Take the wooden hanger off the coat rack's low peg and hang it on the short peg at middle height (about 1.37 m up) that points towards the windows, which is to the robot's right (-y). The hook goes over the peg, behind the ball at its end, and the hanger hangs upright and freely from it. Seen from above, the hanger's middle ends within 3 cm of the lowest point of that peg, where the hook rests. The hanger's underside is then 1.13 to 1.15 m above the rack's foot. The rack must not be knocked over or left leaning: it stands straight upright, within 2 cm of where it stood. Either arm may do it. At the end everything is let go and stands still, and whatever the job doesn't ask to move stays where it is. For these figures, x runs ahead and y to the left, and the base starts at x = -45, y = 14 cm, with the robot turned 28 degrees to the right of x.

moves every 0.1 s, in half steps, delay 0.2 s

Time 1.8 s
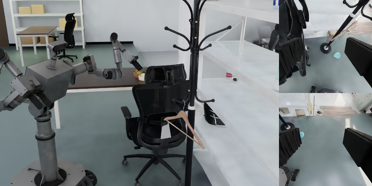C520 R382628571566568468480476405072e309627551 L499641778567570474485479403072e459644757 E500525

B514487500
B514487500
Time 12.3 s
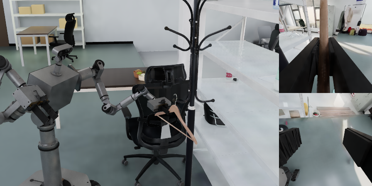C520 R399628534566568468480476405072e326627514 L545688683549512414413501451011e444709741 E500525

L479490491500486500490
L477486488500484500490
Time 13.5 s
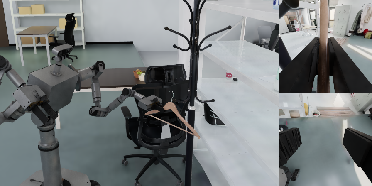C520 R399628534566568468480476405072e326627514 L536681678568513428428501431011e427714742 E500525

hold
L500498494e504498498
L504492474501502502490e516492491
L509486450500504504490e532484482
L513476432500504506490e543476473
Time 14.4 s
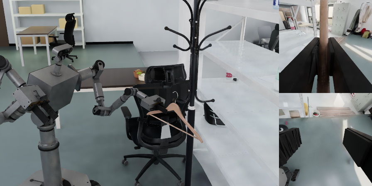C520 R399628534566568468480476405072e326627514 L540676661566518427426498433011e438708736 E500525

L538426419507492501490e570424455
L546418433506488500490e567414459
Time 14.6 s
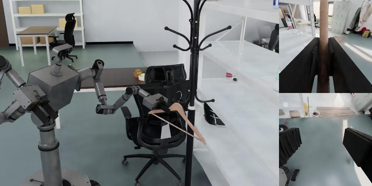C520 R399628534566568468480476405072e326627514 L543671651566521428426497432011e445702731 E500525

L551410450507482497490e564406462
L557400470507476495490e560400466
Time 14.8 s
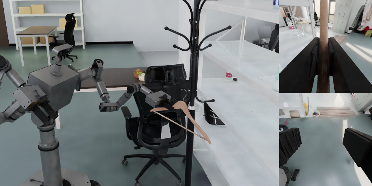C520 R399628534566568468480476405072e326627514 L547663643568523431429498430011e453693726 E500525

L561392490504474494490e553396471
L565386510501470493490e545394479
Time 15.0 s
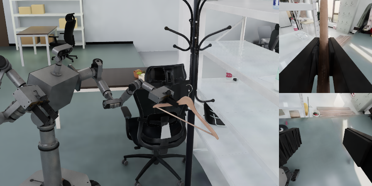C520 R399628534566568468480476405072e326627514 L553653638574525437435501424011e459683722 E500525

L563384526498468490490e537398484
L558380539495470489490e528404490
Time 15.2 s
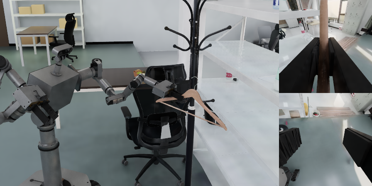C520 R399628534566568468480476405072e326627514 L560642638581524446444503417011e465672720 E500525

L552394547496472491490e522412495
L543404551496474491490e517424499
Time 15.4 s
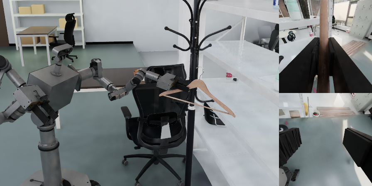C520 R399628534566568468480476405072e326627514 L567629641587520456454504411011e469661718 E500525

L533418547494480492490e512440502
L522440536495484493490e507456501
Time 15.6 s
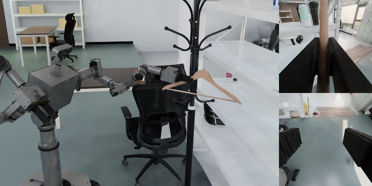C520 R399628534566568468480476405072e326627514 L572618647592516465464504407011e471653718 E500525

L511466521497490497490e503474501
L506488508e501492502
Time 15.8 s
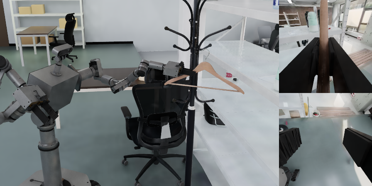C520 R399628534566568468480476405072e326627514 L576610651595513472471503404011e472647718 E500525

L501496502
hold
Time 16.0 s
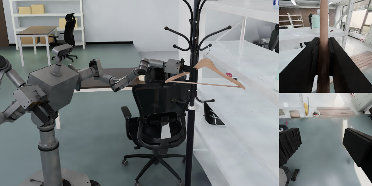C520 R399628534566568468480476405072e326627514 L577608653596511474474502404011e472644718 E500525

hold
hold
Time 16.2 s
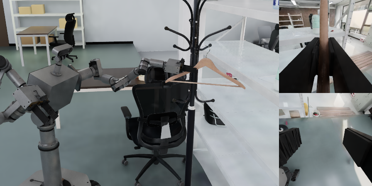C520 R399628534566568468480476405072e326627514 L577607653596511474474502403011e472644718 E500525

hold
hold
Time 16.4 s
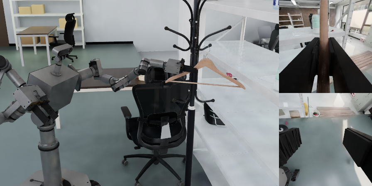C520 R399628534566568468480476405072e326627514 L577608653596512475474502403011e472644718 E500525

hold
L502502510e504508505
L507502536497494499490e513520516
L507506564496490500490e523534529
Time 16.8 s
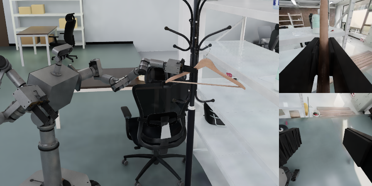C520 R399628534566568468480476405072e326627514 L577608654596512475474502403011e473644718 E500525

L500514576496488500490e530546541
L489526576496490500490e533554551
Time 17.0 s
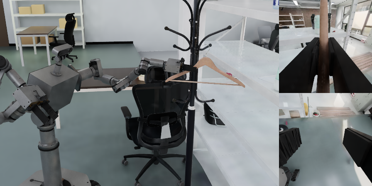C520 R399628534566568468480476405072e326627514 L577607656596511476476501403011e473646719 E500525

L478538566499494498490e531560558
L468550553504496500490e527556558
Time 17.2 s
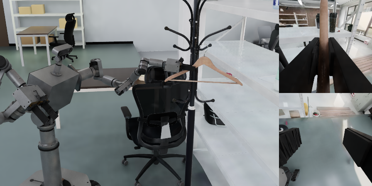C520 R399628534566568468480476405072e326627514 L577608665598511481481499402011e477650724 E500525

L464554539507500501490e521546554
L466548523507502501490e514536544
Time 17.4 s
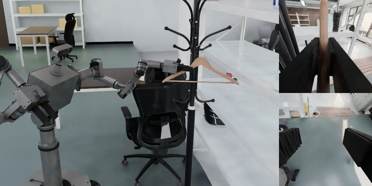C520 R399628534566568468480476405072e326627514 L575611673598510483483498401011e480657730 E500525

L479532511e509520527
L493512503e502508510
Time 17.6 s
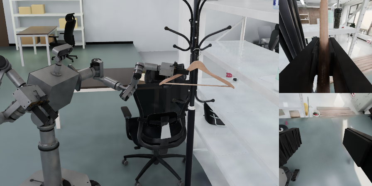C520 R399628534566568468480476405072e326627514 L570619677598511483483501401011e483662736 E500525

hold
hold
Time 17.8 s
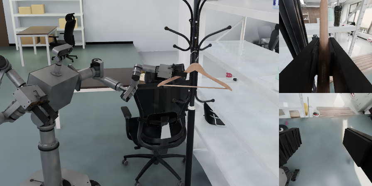C520 R399628534566568468480476405072e326627514 L568621678598512483483502402011e484664739 E500525

hold
hold
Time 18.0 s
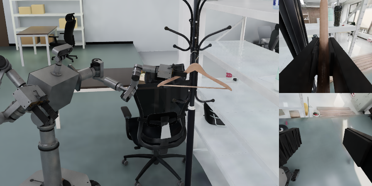C520 R399628534566568468480476405072e326627514 L568621678598512483483502402011e484664739 E500525

L500500500502500499533
L500500500502500499533
L500500500500500500514
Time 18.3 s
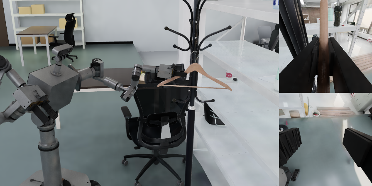C520 R399628534566568468480476405072e326627514 L568621678598512483483502402020e484664739 E500525

hold
hold
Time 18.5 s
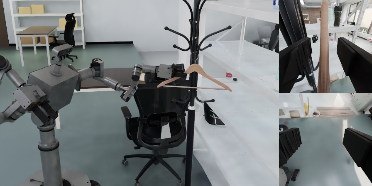C520 R399628534566568468480476405072e326627514 L568621678598511483483503402044e484664739 E500525

hold
L488496503
L477492503
L476492504
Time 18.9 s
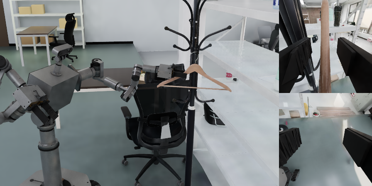C520 R399628534566568468480476405072e326627514 L567621678598511483483503402044e484664739 E500525

L476492504
L473492503
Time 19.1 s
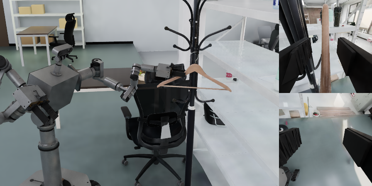C520 R399628534566568468480476405072e326627514 L565620679598511483483502402044e483665739 E500525

L473492503
L484494503
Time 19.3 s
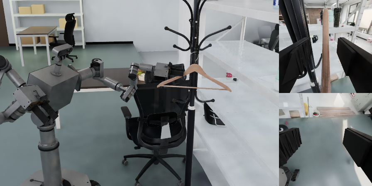C520 R399628534566568468480476405072e326627514 L562619679598511483483502402044e483665738 E500525

L484494503
L477492503
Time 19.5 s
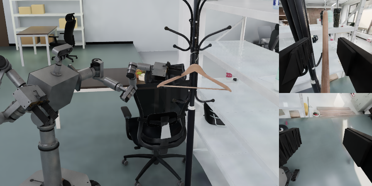C520 R399628534566568468480476405072e326627514 L559618680598511483483502402044e483665738 E500525

L473490503
L476490504
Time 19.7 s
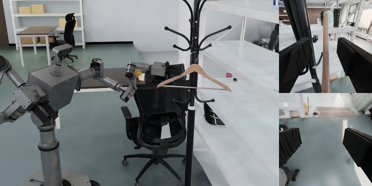C520 R399628534566568468480476405072e326627514 L557618680598511483483502402044e483665738 E500525

L477492503
L479492502
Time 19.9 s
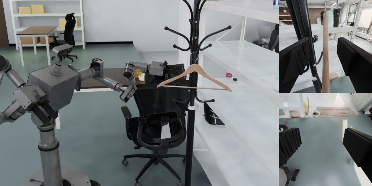C520 R399628534566568468480476405072e326627514 L555617681598511483483503402044e482665737 E500525

L481492501
L479488502
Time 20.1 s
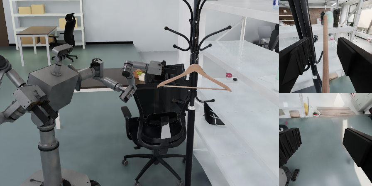C520 R399628534566568468480476405072e326627514 L553616681598511483483503402044e482665737 E500525

L479484502
L479482502
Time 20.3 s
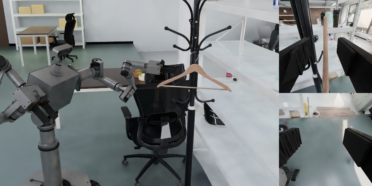C520 R399628534566568468480476405072e326627514 L550615681598511483483503402044e482664736 E500525

L479482502
L479482502
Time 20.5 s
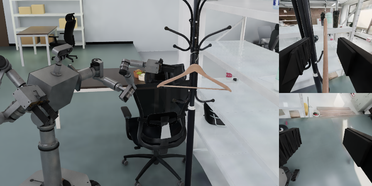C520 R399628534566568468480476405072e326627514 L548614682598511483483503402044e481663735 E500525

L478480505
L486486502
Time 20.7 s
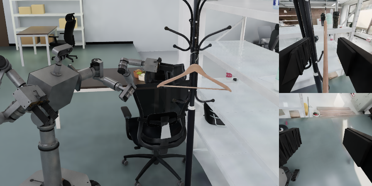C520 R399628534566568468480476405072e326627514 L546612682598511483483503402044e481662734 E500525

L497496499
hold
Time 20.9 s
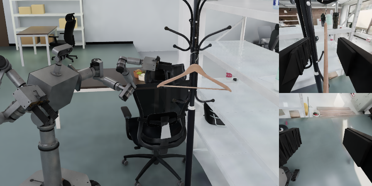C520 R399628534566568468480476405072e326627514 L544610683598511483483502402044e481661733 E500525

hold
hold
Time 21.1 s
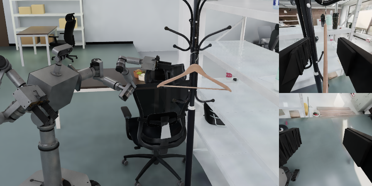C520 R399628534566568468480476405072e326627514 L543609682598511483482502402044e481660733 E500525

hold
hold
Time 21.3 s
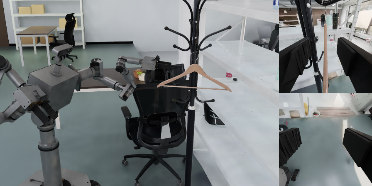C520 R399628534566568468480476405072e326627514 L543609682598511483482502402044e481660733 E500525

hold
hold
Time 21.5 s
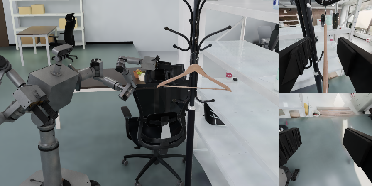C520 R399628534566568468480476405072e326627514 L543609682598511483482502402044e481660733 E500525

hold
hold
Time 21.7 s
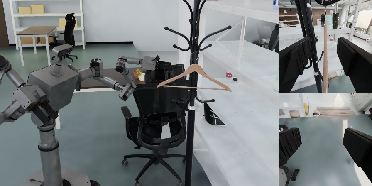C520 R399628534566568468480476405072e326627514 L543609682598511483482502402044e481660733 E500525

hold
hold
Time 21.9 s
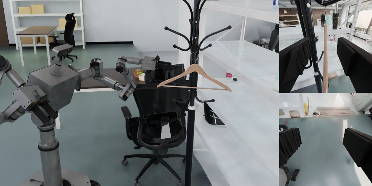C520 R399628534566568468480476405072e326627514 L543609682598511483482502402044e481660733 E500525

hold
hold
